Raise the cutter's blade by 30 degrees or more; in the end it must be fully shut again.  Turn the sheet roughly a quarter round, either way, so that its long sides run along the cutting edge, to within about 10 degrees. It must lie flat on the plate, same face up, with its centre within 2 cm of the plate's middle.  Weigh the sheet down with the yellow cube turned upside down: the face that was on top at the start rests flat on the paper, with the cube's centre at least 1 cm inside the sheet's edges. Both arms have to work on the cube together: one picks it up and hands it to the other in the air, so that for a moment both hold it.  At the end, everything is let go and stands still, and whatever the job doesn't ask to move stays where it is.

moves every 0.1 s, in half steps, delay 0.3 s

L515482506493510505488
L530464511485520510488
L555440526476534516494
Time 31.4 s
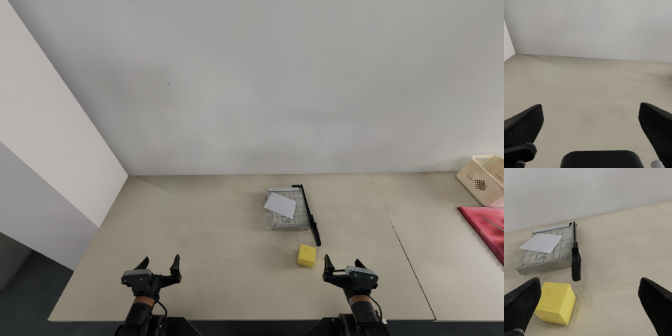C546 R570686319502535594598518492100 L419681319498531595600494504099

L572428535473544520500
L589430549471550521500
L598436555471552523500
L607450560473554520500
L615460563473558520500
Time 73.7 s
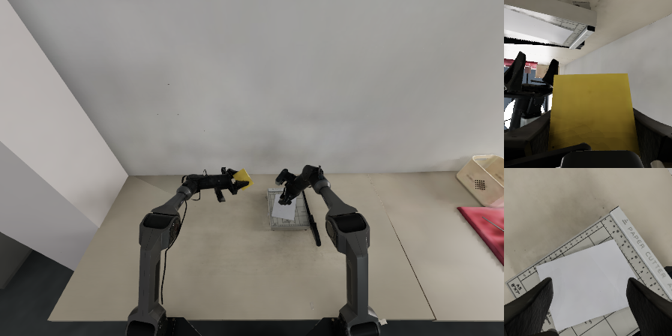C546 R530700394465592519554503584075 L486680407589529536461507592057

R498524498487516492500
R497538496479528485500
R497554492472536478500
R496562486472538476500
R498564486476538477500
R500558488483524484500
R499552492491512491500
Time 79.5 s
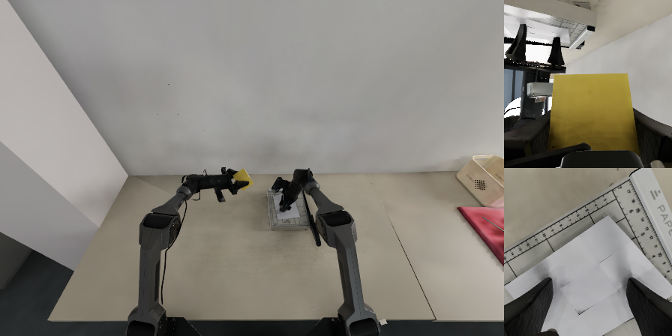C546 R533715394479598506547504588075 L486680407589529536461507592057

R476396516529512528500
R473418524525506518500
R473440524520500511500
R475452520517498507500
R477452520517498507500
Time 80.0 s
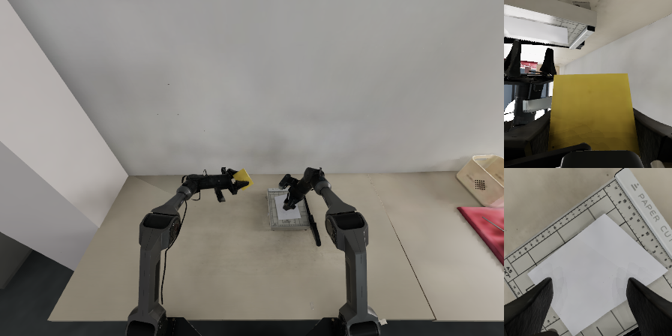C546 R536707391469595510555509583075 L486680407589529536461507592057

R477452520517498505500
R478458518515498506500
R484470513511498502500
R489482508507498503500
R493492505
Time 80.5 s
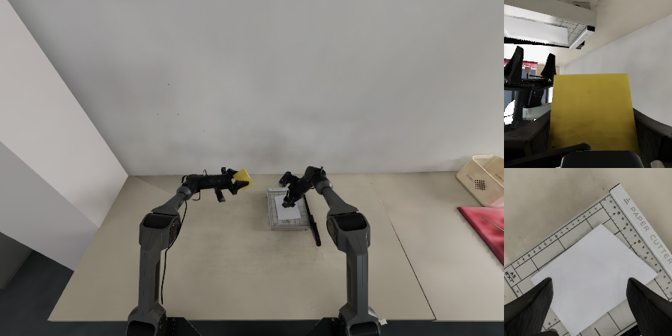C546 R535703393467593515555506583075 L486680407589529536461507592057

R496498503
hold
hold
hold
R491500491494508511524
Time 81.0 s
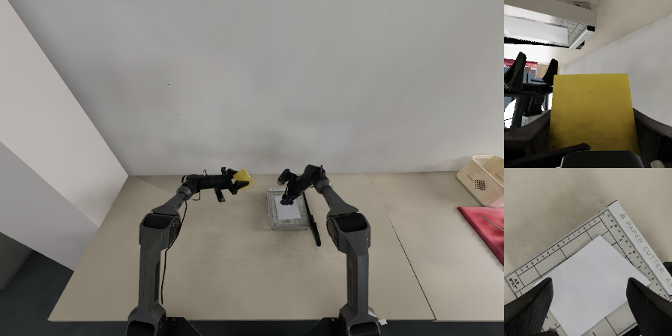C546 R533700394465592518554504584075 L486680407589529536461507592057

R479498481487516522524
R467492471478528538512
R462488464471538547500
R462480467466542554500 L512502496500502500490
R461474472466544554500 L521504493500504500490
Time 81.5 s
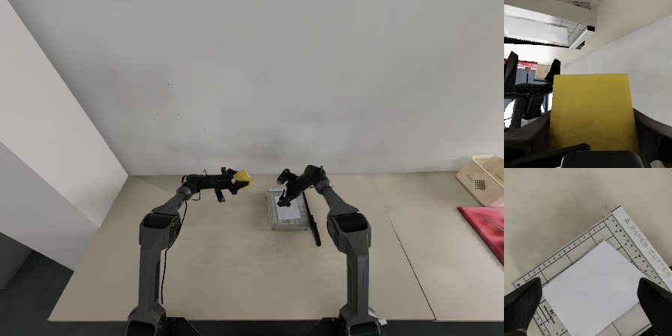C546 R530700393461591517555508583098 L486680407589529536461507592057

R466468477464544556500 L536508486500508500490
R471462480464546554500 L546510483500510500490
R478458487464546554500 L552512482500510500490
R485456492466546554500 L552510482500510500490
R492456499466546554500 L552510482500510500490
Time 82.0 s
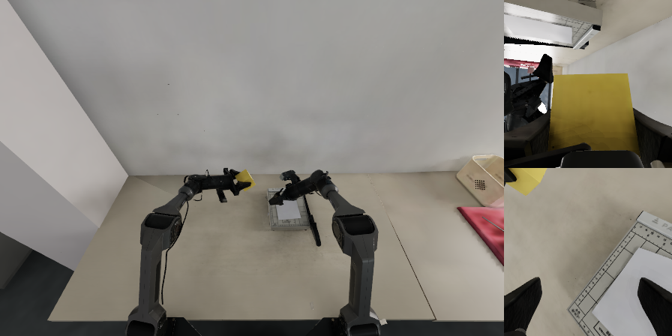C546 R521694387434573515566548558098 L490681405589530534463507593057

R499456504466546554500 L550510482502510500490
R506454509466546554500 L550510482502510500490
R512454512466548554500 L548510482502510500490
R516462512471540547500 L540508486500508500490
R518470511478532538500 L533506489500506500490
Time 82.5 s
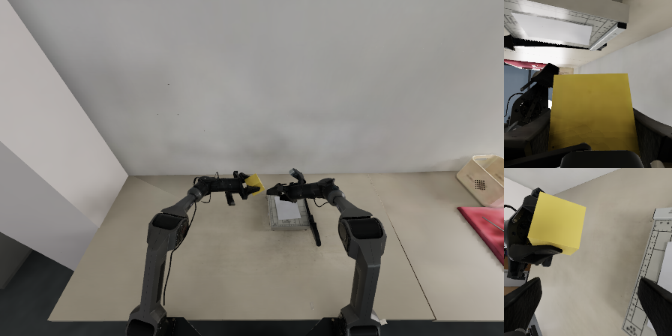C546 R517685387417550526555580523098 L500683400592530526470508595057

R515484506485520523500 L519504495
R510492500492510511500 L510502498
R506498497495504505500 L503502504
R505502495 L501502504
R505504495 L501502504
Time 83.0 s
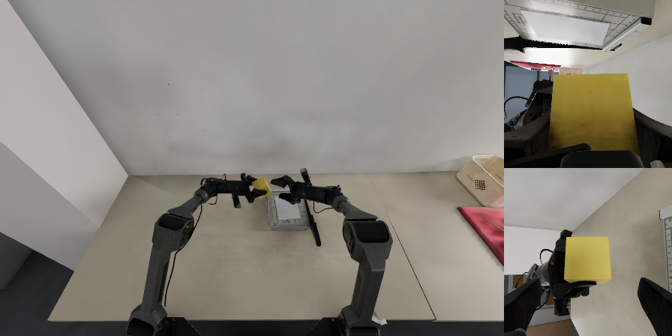C546 R519678390415533540536593500098 L507684397593530521475508597057

R505504493 L501502504
R503502495
hold
hold
hold
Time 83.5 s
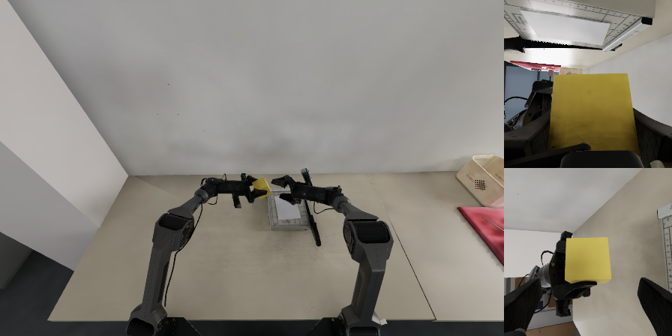C546 R520679390415533541535594498098 L507684397593530521475507597057

hold
R497498496
hold
hold
hold
hold
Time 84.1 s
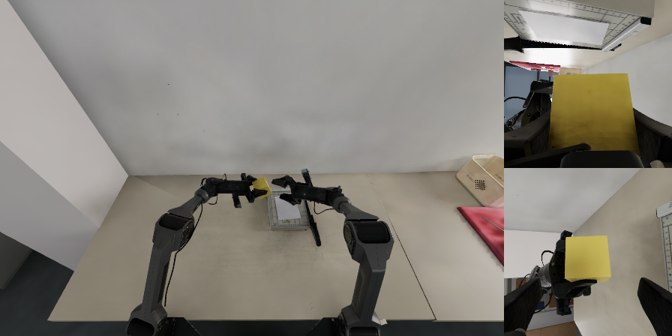C546 R520679389415533541535594497098 L507685397593530522475507597057

R483506509
R468510515502498500500
R448518527504496499500
R433528535
R439532534504496497500
R448530530
R458526527
R468522525
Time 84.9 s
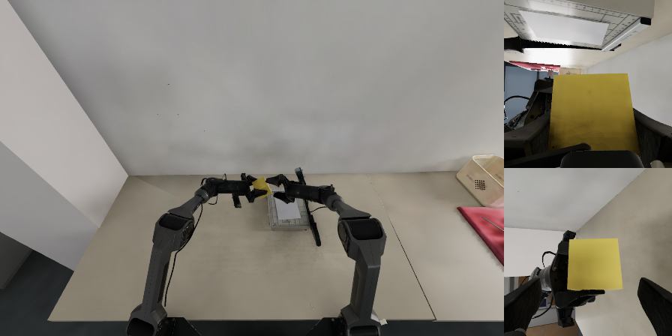C546 R512680392413531539533594499098 L507685397593530522475507597057

R479518520
R488516514
R494514511
R495512509
R495512507
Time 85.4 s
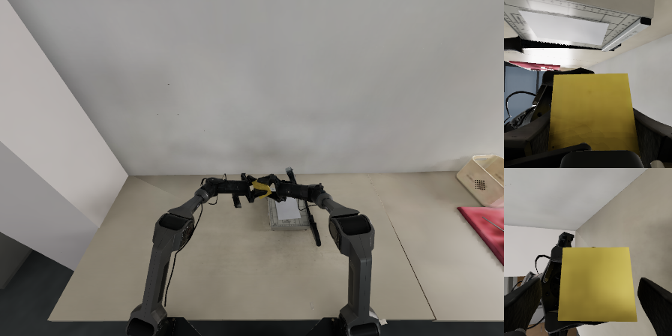C546 R505682395413531538533594500098 L507685397593530522475507597057

R495512507
R497510507
R499506504
hold
hold
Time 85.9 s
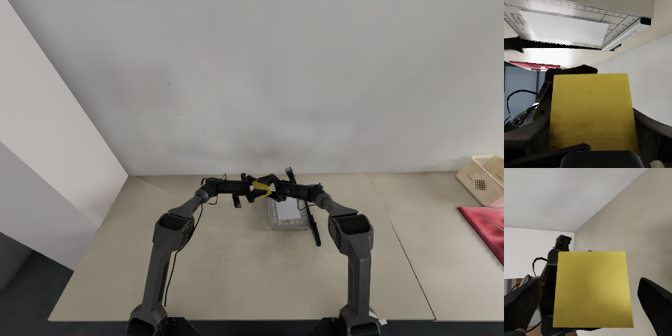C546 R505684397413531539534594500098 L507685397593530522475507597057

hold
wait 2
R500500500502498500460
R500498500502498500460
R500498498500498500463
R497498496500498500482
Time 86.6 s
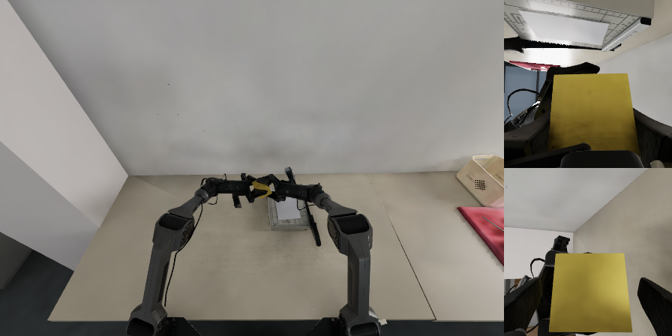C546 R504684397413532539534594500091 L507685397593530522475507597057

R497498496500498500490
R497498496500498500490
R500498498500500500490
hold
L500500500500500500540
L500500500500500500540
L500500500500500500532
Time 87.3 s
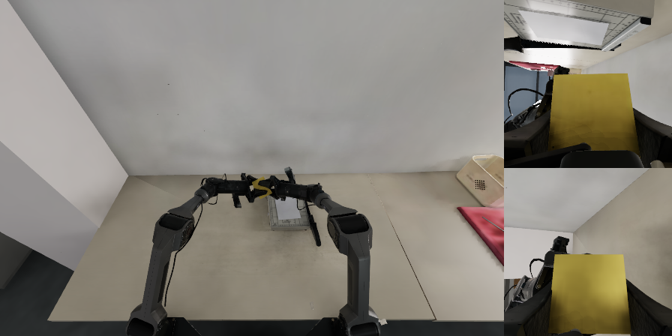C546 R505684397413532539535594501057 L507685397593530522475507597057

L500500500500500500512
hold
hold
hold
hold
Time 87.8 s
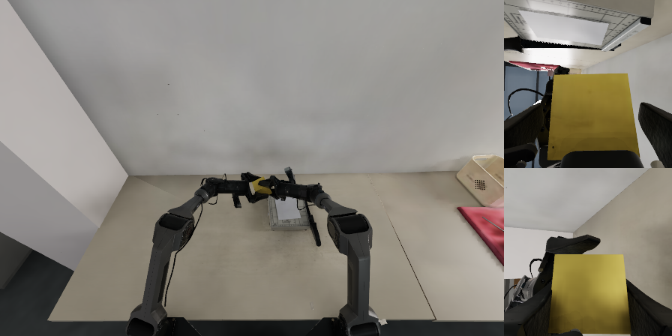C546 R505684397413532539535594501057 L507685397593530522475507597099

L488496498
L475492496
R505508495507496491490 L457488495
R513514492513492480490 L440478491
R525526490525486464490 L430472493502498500500
R535534488531484453490 L428472493504496499500
R545538493536482448490 L430472495504494499500
R554538497536482446490 L433474497502494500500
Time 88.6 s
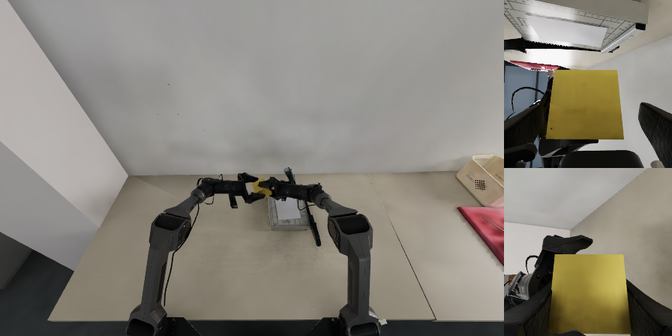C546 R505685396414535537540592506057 L502684397593530522474509596099

R561538499536480444490 L428472503502490502500
R563534500538480445490 L430472503502490502500
R565530504538478445490 L432476503502488502500
R568528505538478445490 L432478505502488502500
R570524509536478446490 L430478507502486502500
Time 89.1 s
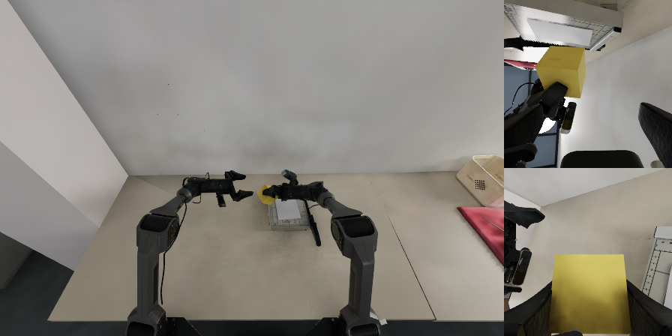C546 R512692392424555534564569533057 L489679397591531528468508595099

R573520511536478446490 L431478509502484502500
R573518513536476446490 L440482507502486502500
R575516512536476446490 L450486506502486502500
R567532514529480455490 L468492503502492502500
R557548513525484464490 L480494501
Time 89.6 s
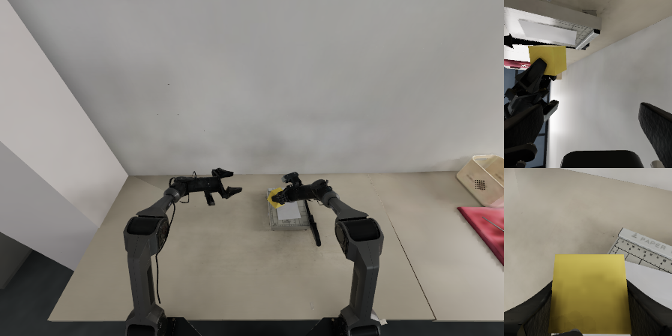C546 R523696391439571536573533559057 L476675399588531536460507591099

R538552512517492477490 L488494500
R526552512508498487490 L490494500
R516546512503504495490 L490494500
R514542510 L492494499
R512530510 L494496501
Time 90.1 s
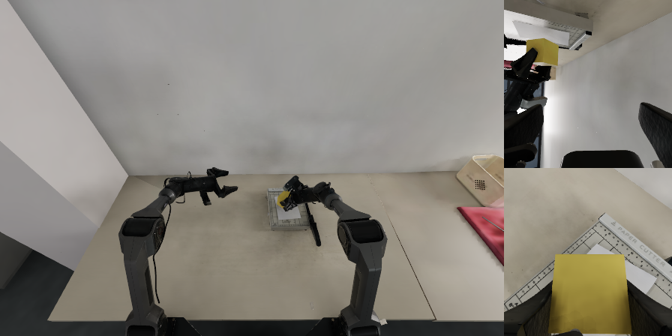C546 R532702392452578540568503574057 L472675400586532540456506590099

R512522510
R512516510
R511514508
R511514508
R511514508
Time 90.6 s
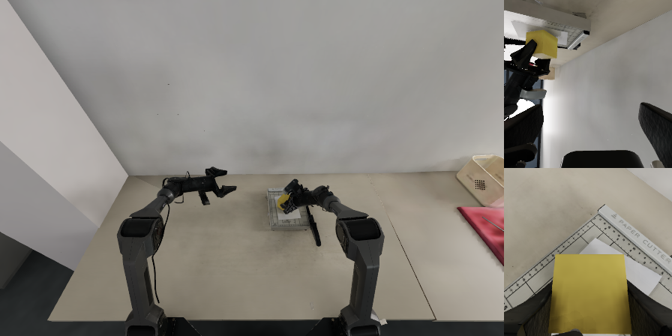C546 R533707392453578541567502574057 L471674400586532541456505589099

R511510506
R509506505
R507506503
R504506501
R504504501
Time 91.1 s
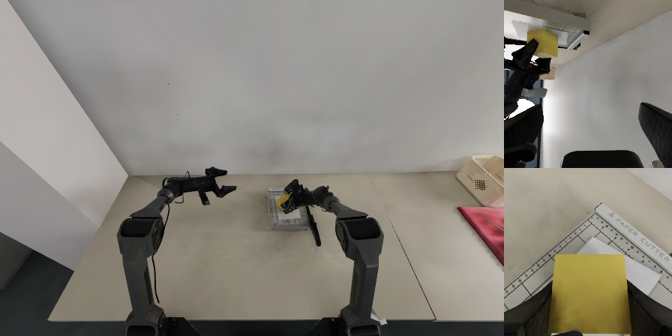C546 R533708393453578542569502573057 L471674400586532541455505589099

R504504501
R504504499
R504504499
R504504501
R502504500
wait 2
R502502500500500498533
R502502500500500498533
R507478491500498500522
R505448483
R512410476
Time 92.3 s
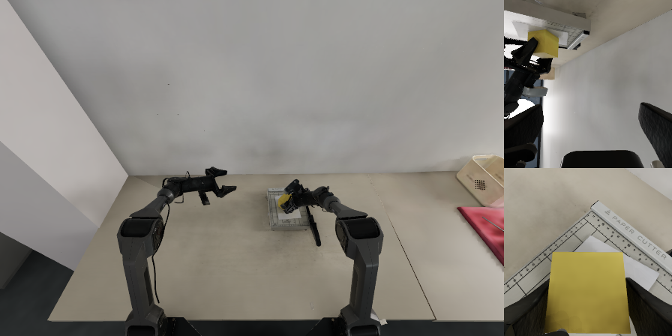C546 R535709393455578543570501572076 L471674400586532541455505589099

R513382470501496506500
R515368465501496506500
R513364466
R511382470501498504500
R508402472498500502500
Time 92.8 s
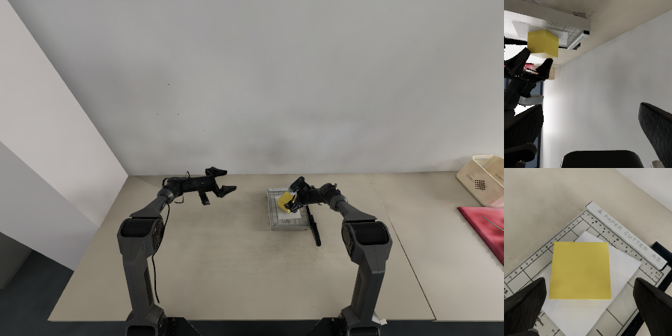C546 R540700390456579543569500572089 L471674400586532541455505589099

R501436480
R494458485
R490470489
R491472493
R491472493
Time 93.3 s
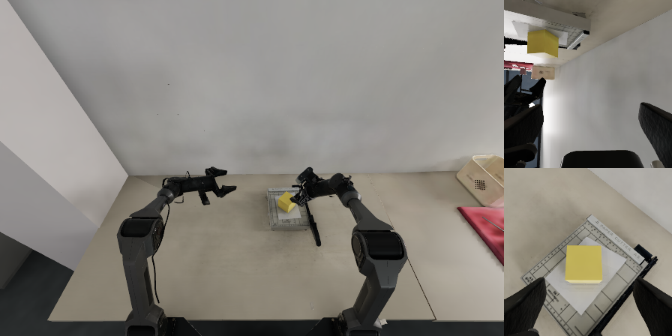C546 R543684387455579542570501572089 L471674400586532541455505589099

R489472494
R491476495
R493486497
R493494497
R496498499
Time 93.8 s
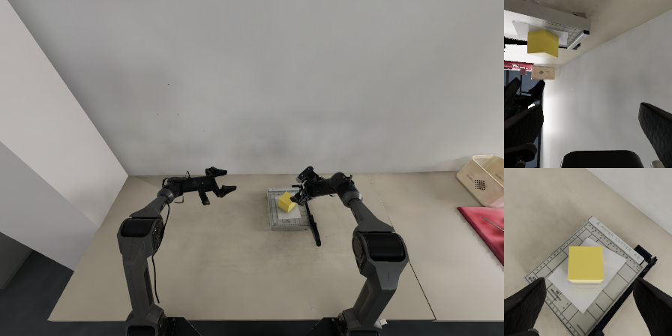C546 R543681386455579542570501572089 L471674400586532541456505589099

hold
hold
hold
hold
hold
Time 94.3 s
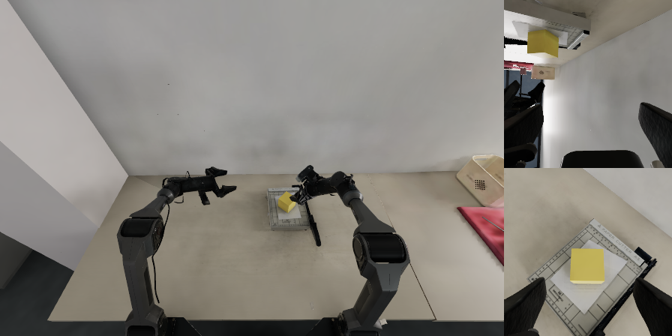C546 R542680386454578542569502572089 L471674400586532541456505589099

hold
hold
hold
hold
hold
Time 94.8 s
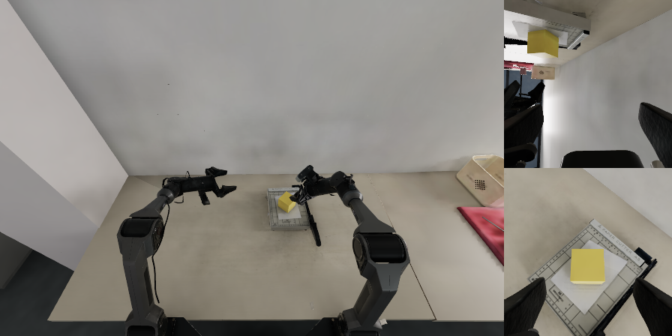C546 R542680386454578542569502572089 L471674400586532541456505589099

hold
hold
hold
hold
hold
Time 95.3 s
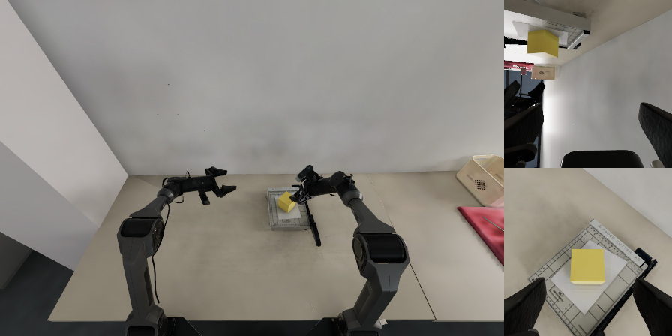C546 R542680386454578542569502572089 L471674400586532541456505589099

done
